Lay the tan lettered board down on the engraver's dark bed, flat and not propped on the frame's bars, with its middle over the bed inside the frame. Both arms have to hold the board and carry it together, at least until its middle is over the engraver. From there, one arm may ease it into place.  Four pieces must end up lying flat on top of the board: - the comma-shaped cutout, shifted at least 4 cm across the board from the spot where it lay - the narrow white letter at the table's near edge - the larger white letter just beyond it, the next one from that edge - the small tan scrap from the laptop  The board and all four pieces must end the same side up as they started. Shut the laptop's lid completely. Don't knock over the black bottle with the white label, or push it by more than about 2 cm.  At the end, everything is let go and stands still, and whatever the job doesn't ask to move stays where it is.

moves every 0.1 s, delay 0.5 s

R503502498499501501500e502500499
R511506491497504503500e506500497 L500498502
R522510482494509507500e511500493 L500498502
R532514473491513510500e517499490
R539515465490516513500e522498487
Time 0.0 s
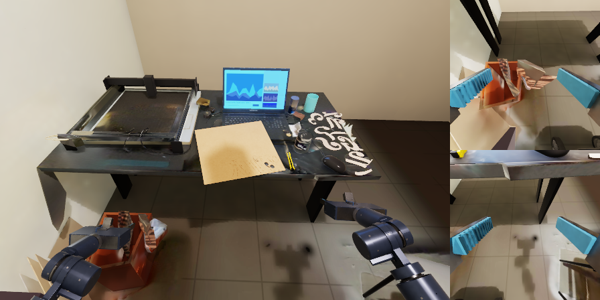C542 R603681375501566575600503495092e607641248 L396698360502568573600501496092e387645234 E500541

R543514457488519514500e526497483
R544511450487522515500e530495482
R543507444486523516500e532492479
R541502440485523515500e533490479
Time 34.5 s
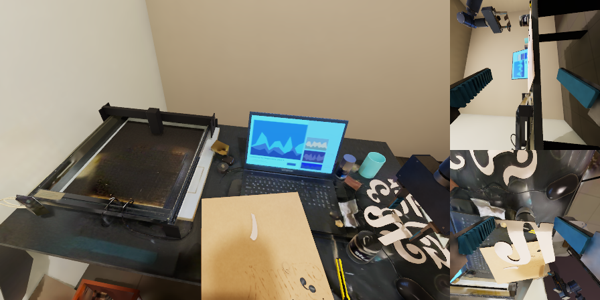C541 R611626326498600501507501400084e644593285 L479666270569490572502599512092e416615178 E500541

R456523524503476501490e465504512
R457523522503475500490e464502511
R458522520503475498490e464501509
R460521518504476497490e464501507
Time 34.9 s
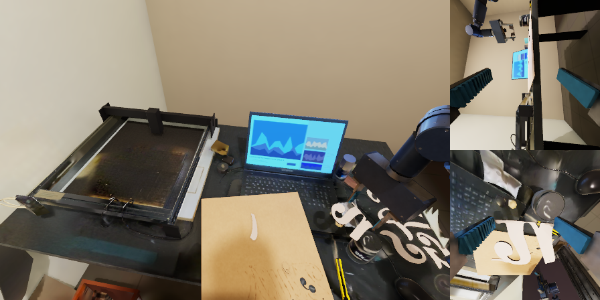C541 R594635337493600499538502407084e632595292 L479666270569490572502599512092e416615178 E500541

R462520516504476497490e466501505
R465519515504477497490e468500503
R468517513504479497490e470500501
R472513511504480496490e473500500
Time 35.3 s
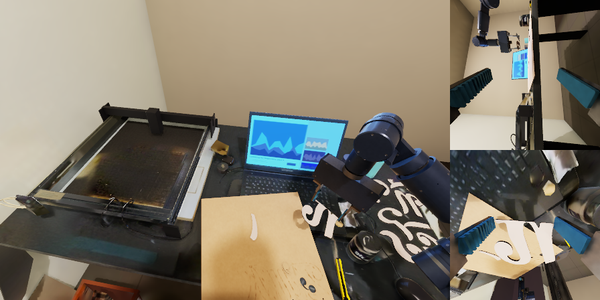C541 R575645347493600501570505429084e617597297 L479666270569490572502599512092e416615178 E500541

R475511509504482496490e476499500
R479509507504484497490e480499499
R484507506503488497490e484500499
R488504505502492497490e487498499
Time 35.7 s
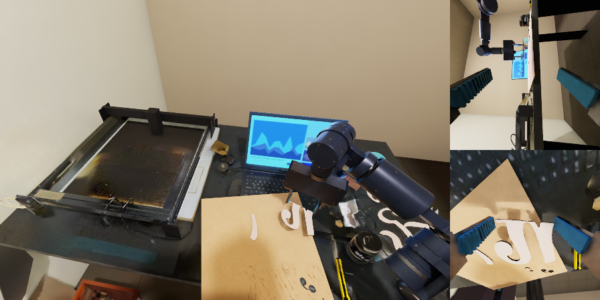C541 R558654355497600506592505462084e601596299 L479666270569490572502599512092e416615178 E500541

R493502502501495499490e493499499
R497501500e498501499
hold
hold
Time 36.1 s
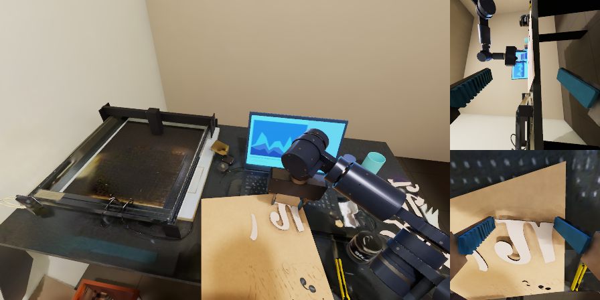C541 R550658359501599511599501485084e593596299 L479666270569490572502599512092e416615178 E500541

hold
hold
R500500500500500500514
R500499500500500500508
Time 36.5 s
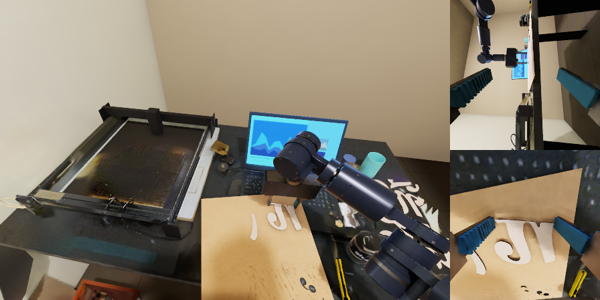C541 R548659360502599512599500490084e590596299 L479666270569490572502599512092e416615178 E500541

R499490499
R500481498
R500487499
R500497500e496502499
Re496503498
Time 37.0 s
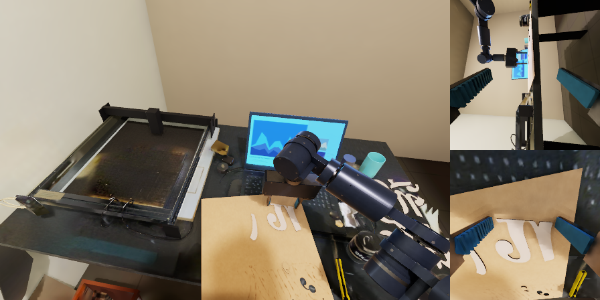C541 R548659360502599512599500490091e590595299 L479666270569490572502599512092e416615178 E500541

hold
hold
hold
R504500499e501503499
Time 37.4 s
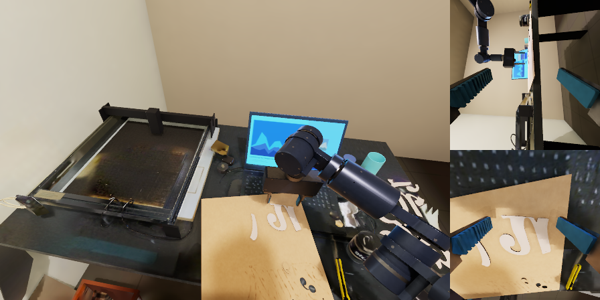C541 R548654359501599513599500490092e590594300 L479666270569490572502599512092e416615178 E500541

R513500498499502501500e505509496
R527501496498505502500e510517492
R541502493498509502500e514524488
R554505489497512502500e516528484
R563509484496515502500e516529481
